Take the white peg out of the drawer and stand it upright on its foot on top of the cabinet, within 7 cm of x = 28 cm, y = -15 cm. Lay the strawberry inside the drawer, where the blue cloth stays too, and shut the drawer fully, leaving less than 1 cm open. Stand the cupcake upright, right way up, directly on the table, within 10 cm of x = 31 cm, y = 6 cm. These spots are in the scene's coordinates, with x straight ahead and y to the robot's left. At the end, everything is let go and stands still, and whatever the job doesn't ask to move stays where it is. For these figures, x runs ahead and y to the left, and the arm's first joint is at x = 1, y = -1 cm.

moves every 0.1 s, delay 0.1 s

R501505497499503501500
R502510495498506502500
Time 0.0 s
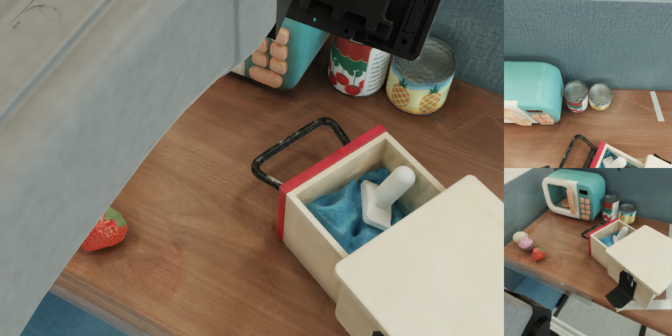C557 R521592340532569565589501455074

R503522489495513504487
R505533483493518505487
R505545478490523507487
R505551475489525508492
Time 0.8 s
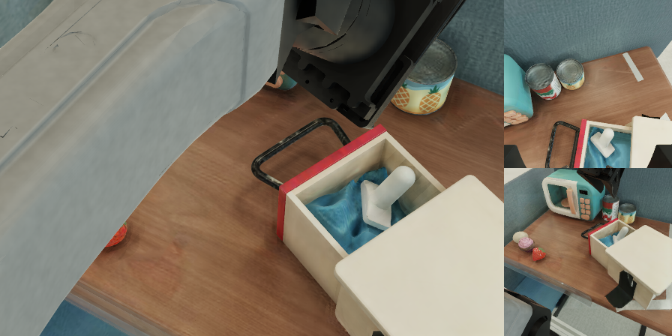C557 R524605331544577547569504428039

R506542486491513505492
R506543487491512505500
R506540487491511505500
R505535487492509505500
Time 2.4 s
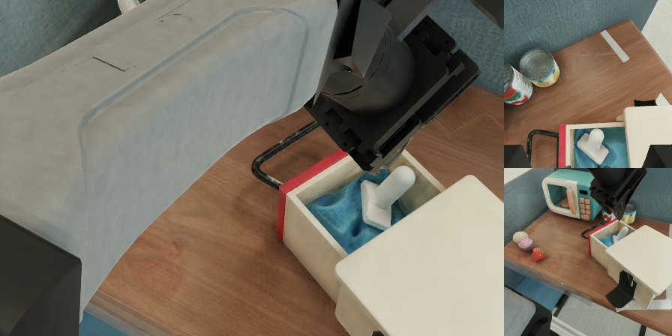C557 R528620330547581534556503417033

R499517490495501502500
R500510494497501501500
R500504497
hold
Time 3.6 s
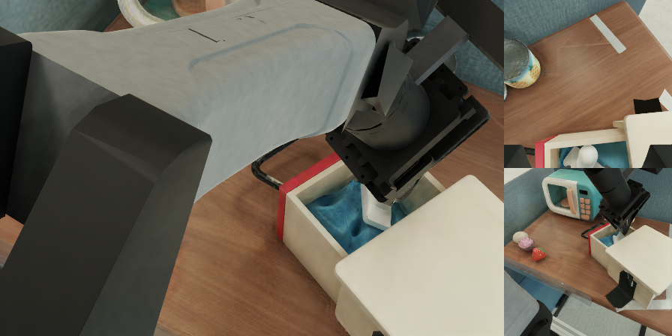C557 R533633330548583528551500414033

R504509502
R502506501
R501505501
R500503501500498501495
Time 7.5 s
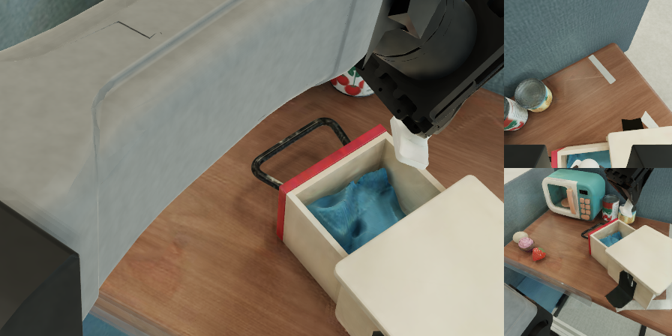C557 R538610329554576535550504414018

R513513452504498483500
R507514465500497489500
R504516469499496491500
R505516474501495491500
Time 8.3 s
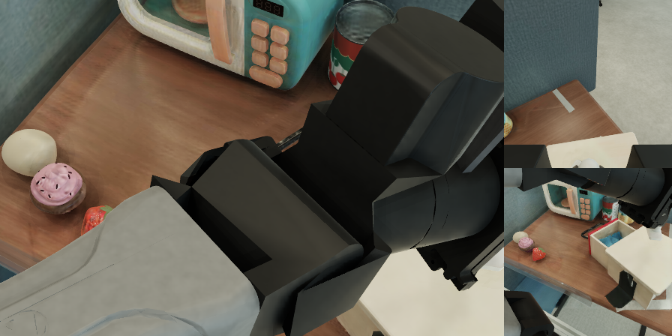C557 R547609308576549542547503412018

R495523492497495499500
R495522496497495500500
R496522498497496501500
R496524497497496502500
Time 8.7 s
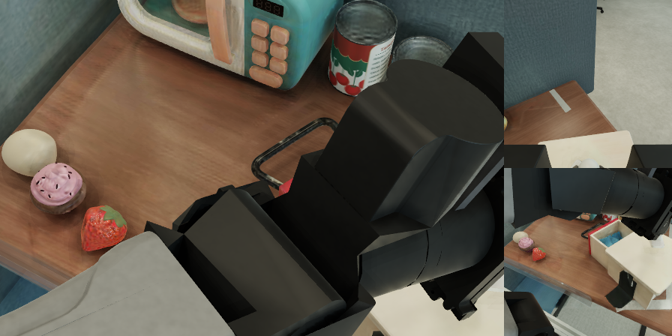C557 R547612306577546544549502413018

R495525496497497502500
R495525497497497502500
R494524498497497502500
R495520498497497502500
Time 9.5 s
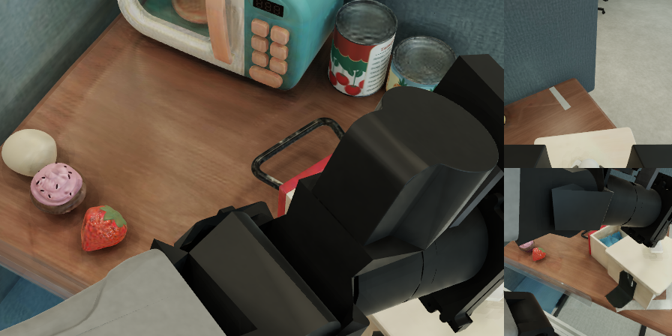C557 R547615306577546545550501413018

R495517498497498502500
R496514498497498502500
R498508499
R499504500
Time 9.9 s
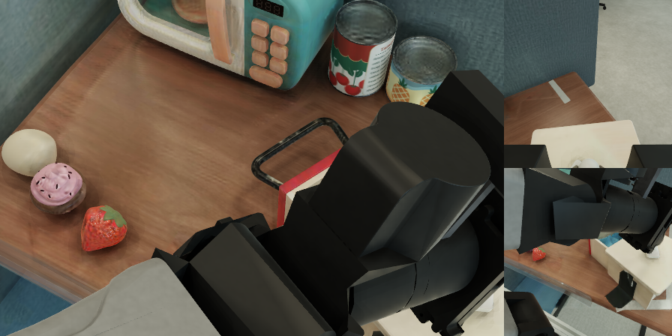C557 R546618305576548545551500414018

R500503500
R500502500
hold
hold
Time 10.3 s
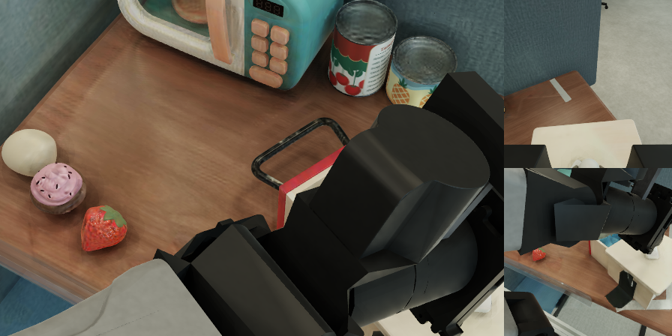C557 R546619305575548545551500414018

hold
R500501499500500501529
R500501499500500501529
R500501500500500501519
hold
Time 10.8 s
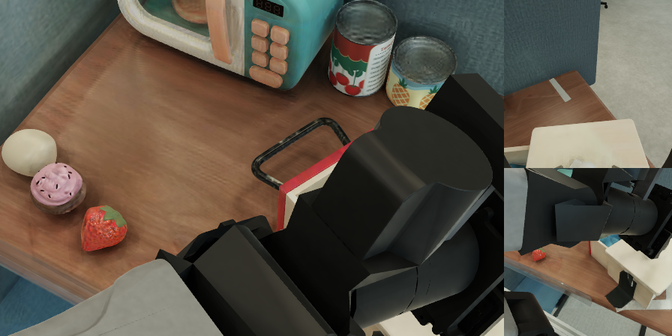C557 R546619305575548545551500414047

hold
hold
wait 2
R496491497500500500507
R491483495500500500507
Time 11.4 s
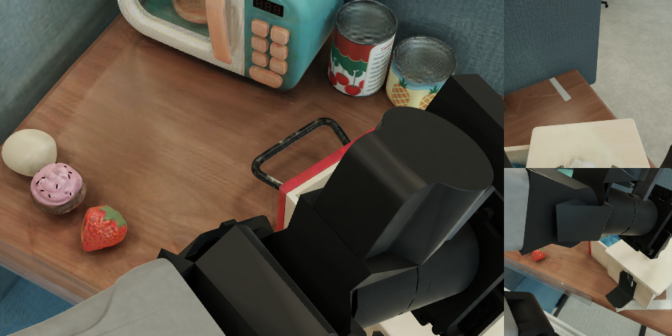C557 R545620305574550545551500414048

R484468496500497498513
R480453500501493495508
R477457508499487494505
R474468514497481495500
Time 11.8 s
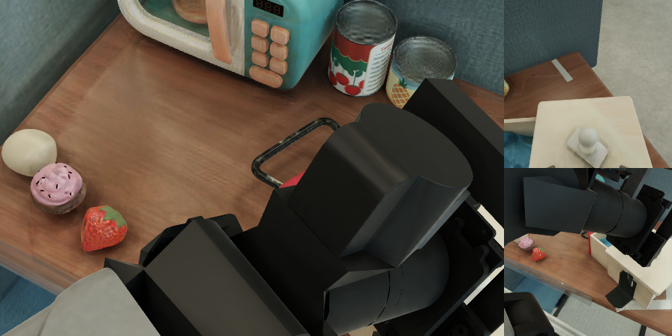C557 R538617301570557544554499416063

R470482516493478497500
R468487516492477498500
R468485516493476497500
R469483516494477497500
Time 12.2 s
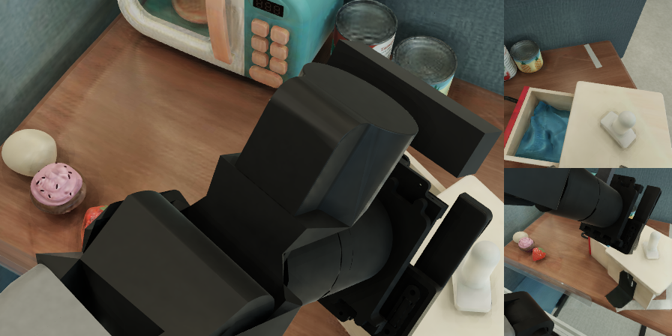C557 R527617305556565552572493431062

R469483516494477498500
R469485516494477498500
R469488516494477499500
R468491515494477499500
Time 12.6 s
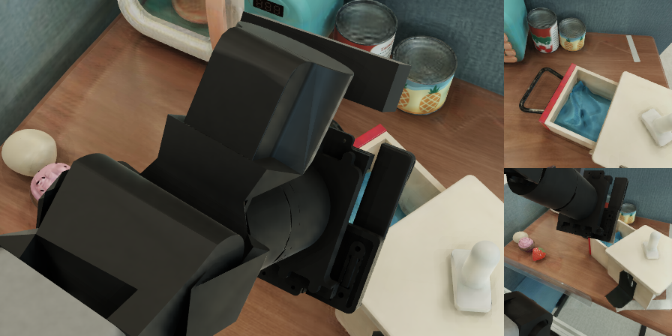C557 R515617309540572556587489452062

R468492515494477500500
R468492516494477500500
R468493516493478501500
R467494516493478501500
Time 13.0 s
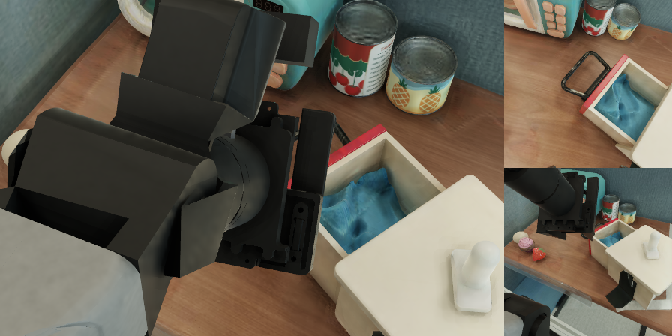C557 R504619313523581555597489476062

R467495516494478501500
R466495515494478502500
R466496515494478502500
R465497516494477502500
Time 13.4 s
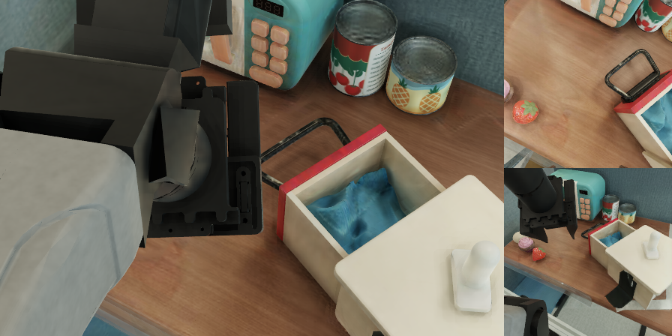C557 R493621317507588547600491501062

R464497516494477503500
R464497515494478503500
R475494513497484503500
R480498513499487502500
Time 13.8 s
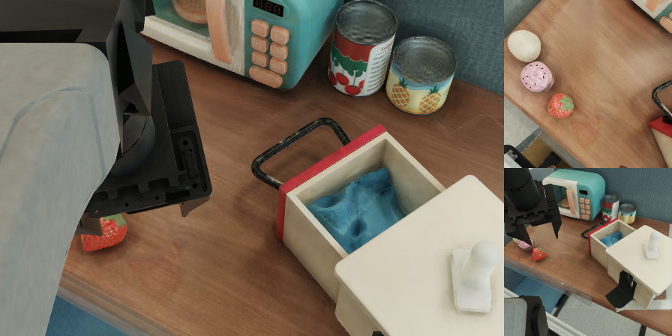C557 R482624320494593537597497525062

R482500512500489502500
R481503513500489502500
R483501514501490502500
R488498513502492501500
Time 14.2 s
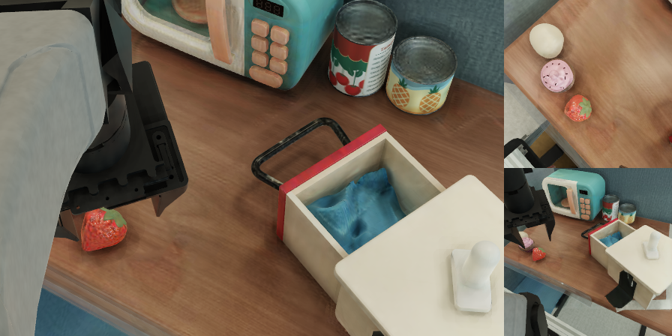C557 R477628321488595530594501534062

R491498513503494501500
R493498514505496501500
R494500513504497500500
R494502509503497500500
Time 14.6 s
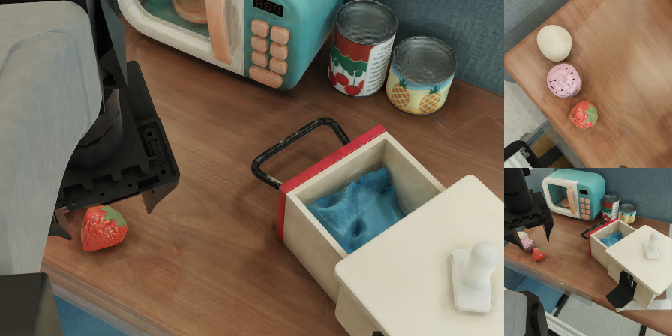C557 R475629323486594530593502538062

R495505507502497500500
R496505505502498500500
R497505502
R497504500
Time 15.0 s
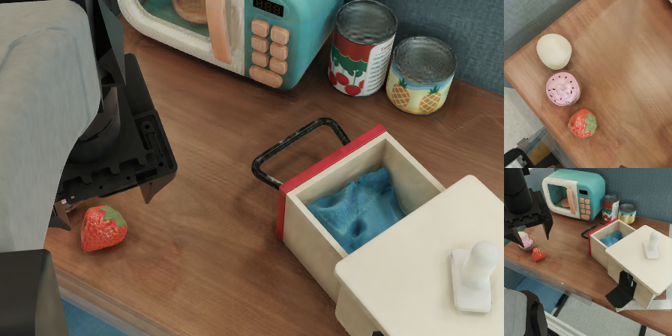C557 R475630325486594532592501539062

R497503501
R497502501
R497502501
R498502500
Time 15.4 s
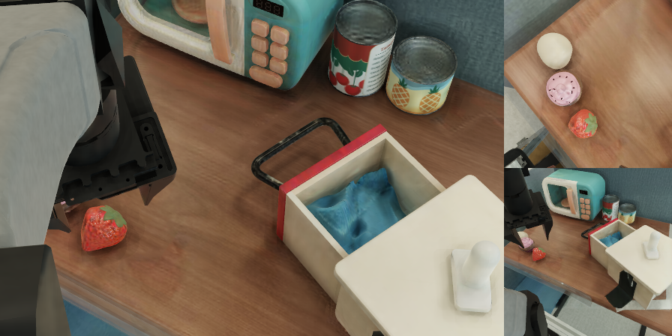C557 R474630326485594532592501539062

hold
hold
hold
hold
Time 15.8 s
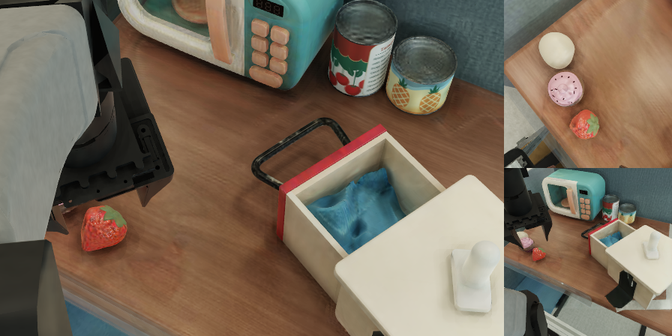C557 R474631325485594531592501540062

R497508505
R494517508500499500500
R492529509
R492535507
R495534504
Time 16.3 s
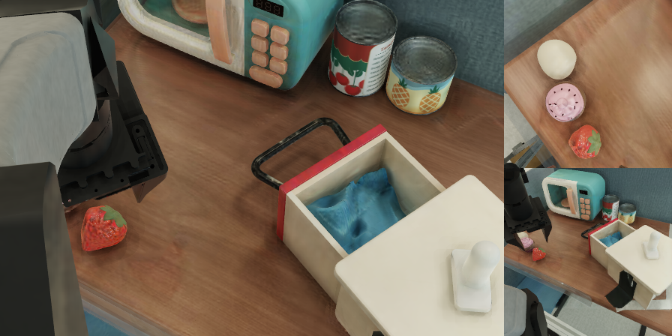C557 R472637330484593533590500543062

R498530501497502499500
R500521501498503499500
R500515501499503499500
R501509501499503500500
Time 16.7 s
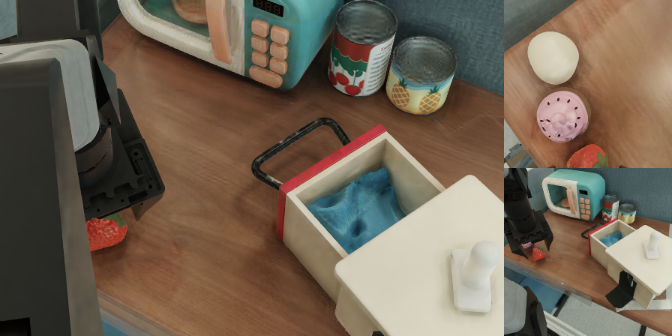C557 R470647331484594531590501544062

R501506500499503500500
R502504500499503500495
R502502500500503499495
R502501500500503499493
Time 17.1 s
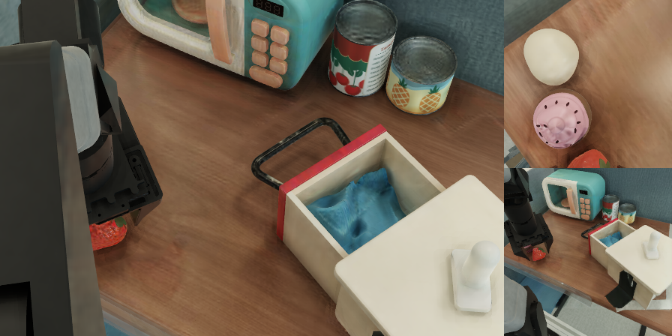C557 R470649331484594531590501544057

R502500500500503499493
R502499500500503500493
R501499501500503500493
R501499501500503500493
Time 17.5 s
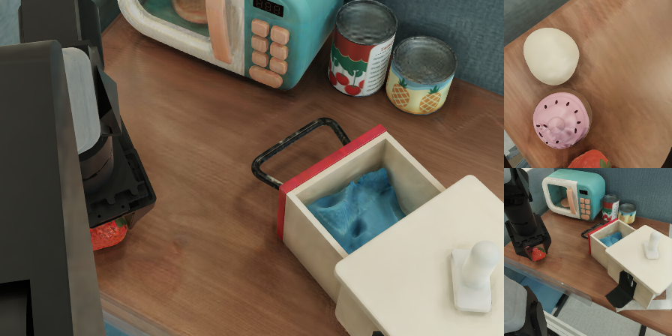C557 R470649331484594531590502544045

R501499501500502500493
R501499501500501500495
R501499501500501500493
R501499501500501500493
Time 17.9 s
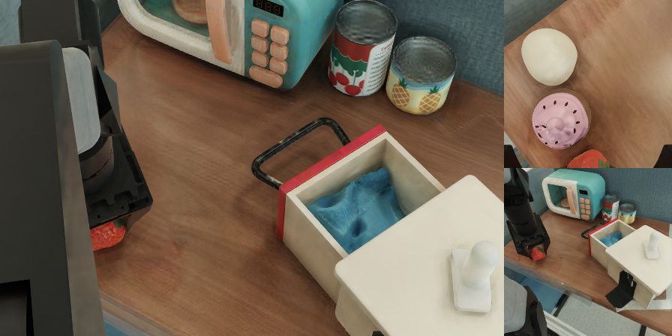C557 R470649331484594531591502542040

R501499501500500500495
R501499501500500499507
R502492500
R505484498
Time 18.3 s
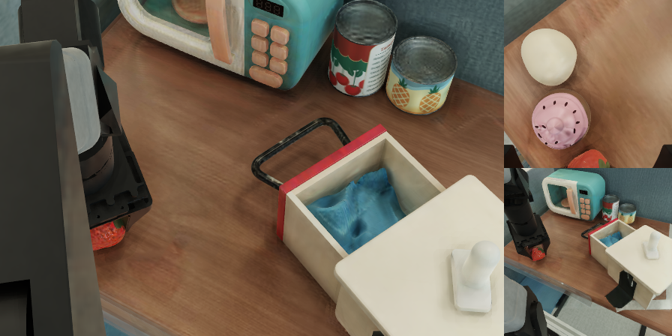C557 R470649331484594530591502542039

R507469497
R508453502505500501500
R507451512509499502500
R505457515510498502500
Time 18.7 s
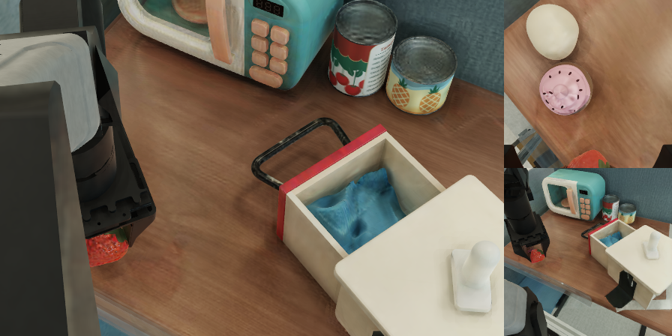C557 R472643325486596524592503540039

R503474511507497501500
R501484507505498501500
R500488507504498501500
R499488507504498501500
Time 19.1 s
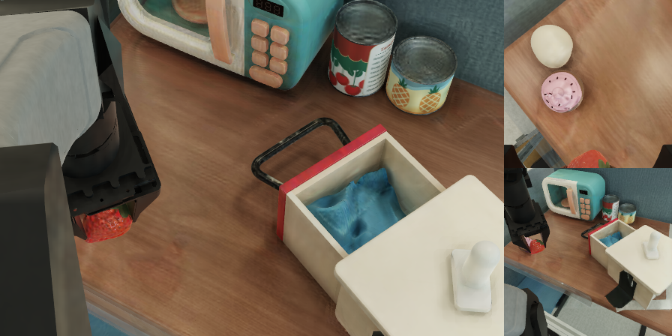C557 R473637326486595528592502540039

R499488508504498501500
R499488509505498501500
R499490508504498501500
R499493504503499501500
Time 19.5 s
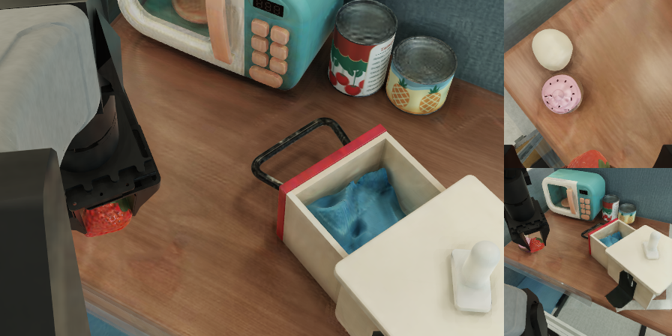C557 R474636328486595529591501541039

R499497502
hold
hold
hold
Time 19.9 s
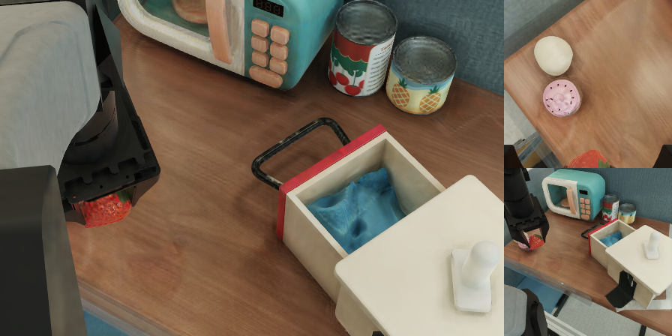C557 R473634329485594531591501542039

R509497499499498500500
R518493500499497499500
R529488502499494499500
R534485504500492499500
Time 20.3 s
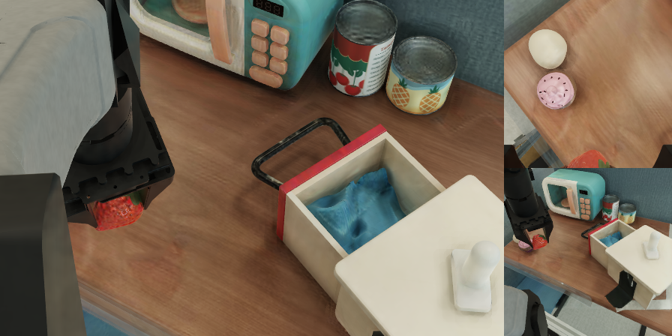C557 R477633327485595529591502541039

R535485505500490499500
R535487504500488498500
R536490504499487498500
R538492504497487498500
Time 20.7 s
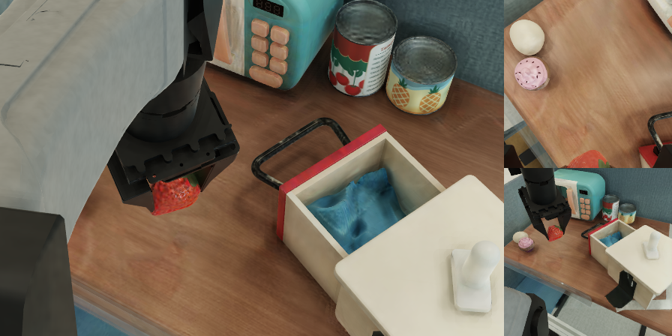C557 R490626328485595528589501545039

R527497504498489499500
R528498505498488499500
R531499502497488499500
R540499504497489498500
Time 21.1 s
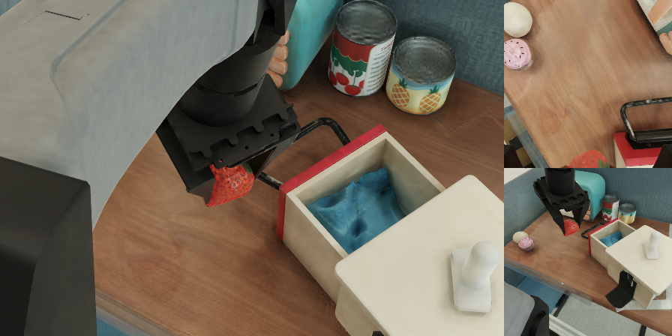C557 R501623328483596524585501553039

R529501504498490498500
R529503504498490499500
R533505502497489499500
R542506503497490499500
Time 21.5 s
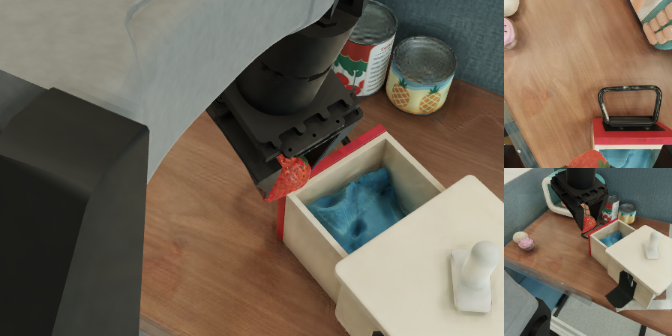C557 R512621328483596522581501558039

R530507502497491499500
R528511504497490499500
R530516504497491499500
R524516503497493499500
